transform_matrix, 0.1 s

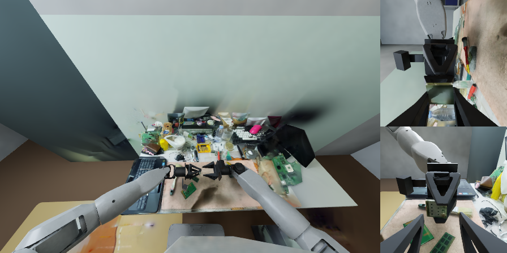R 413 -31 137, -5 100 0, 100 5 0, 45. L 411 1 133, 4 -100 -4, -1 4 -100, 30. Base. Camera 157 59 801, 69 0 -72, 0 -100 0
right matrix: -0.004 0.999 -0.049 0.413 -0.005 0.049 0.999 -0.031 1.000 0.005 0.005 0.137; gripper: 0.045
left matrix: -0.999 -0.012 0.036 0.411 -0.036 0.036 -0.999 0.001 0.011 -0.999 -0.036 0.133; gripper: 0.030
base: 0.000 0.000 0.000

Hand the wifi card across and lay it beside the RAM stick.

right matrix: -0.013 0.999 -0.033 0.420 0.031 0.034 0.999 -0.063 0.999 0.012 -0.031 0.136; gripper: 0.046
left matrix: -0.999 -0.028 0.028 0.406 -0.031 0.110 -0.994 0.016 0.025 -0.994 -0.110 0.122; gripper: 0.018
base: 0.000 0.000 -0.001
